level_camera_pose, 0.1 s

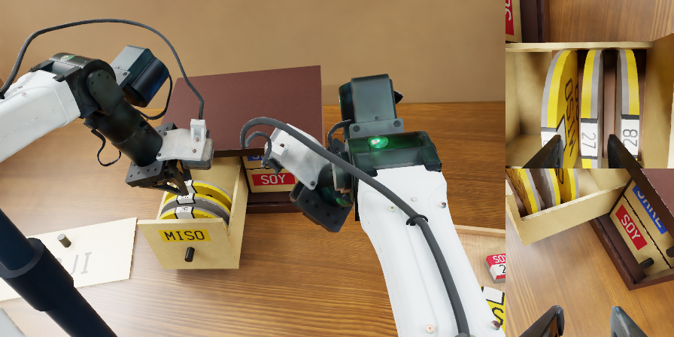R -6 471 406, -46 71 54, 57 -24 79, 26. L -201 505 482, 30 95 8, -9 11 -99, 25. Camera 700, -12 71 70, 99 16 0
R499618352454571554557476579026 L450626371530595508491511401025

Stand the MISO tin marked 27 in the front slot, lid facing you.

R498618352454571554557476579026 L450627371528596508492511401026
